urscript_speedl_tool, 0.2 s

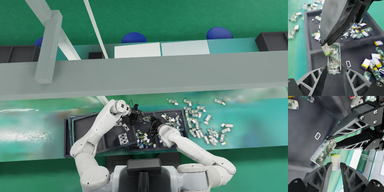R 44 1147 298, -48 61 63, -43 -79 45, 17. L -10 1172 295, 63 77 -13, -20 0 -98, 22. Camera 1315, 0 93 37, 100 0 0

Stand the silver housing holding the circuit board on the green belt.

speedl(in_tool([0.015, 0.002, -0.005, -0.34, -0.27, -0.24]), a=5) # right
rq_move(248) # right
speedl(in_tool([-0.002, -0.001, 0.000, 0.00, 0.00, 0.00]), a=5) # left
rq_move(238) # left
